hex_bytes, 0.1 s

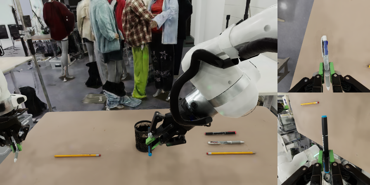R 17 402 488, -74 67 2, 67 74 -3, 10. L -501 494 603, 0 100 0, 93 0 38, 10. Camera 555, -3 43 90, 100 6 0

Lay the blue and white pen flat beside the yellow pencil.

8017F180C800800800FFF800800800800800800FEF
